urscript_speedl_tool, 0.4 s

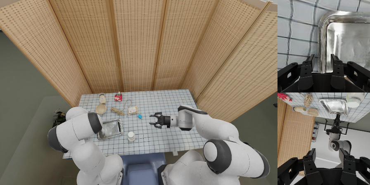R 117 891 430, -98 17 14, -10 22 -97, 50. L -390 1121 410, 16 99 3, 95 -16 28, 35. Camera 1153, 1 78 63, 100 -1 0

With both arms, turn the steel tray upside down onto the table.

speedl(in_tool([0.000, 0.000, 0.000, 0.00, 0.00, 0.00]), a=5) # right
rq_move(105) # right
speedl(in_tool([0.000, 0.000, 0.000, 0.00, 0.00, 0.00]), a=5) # left
rq_move(151) # left
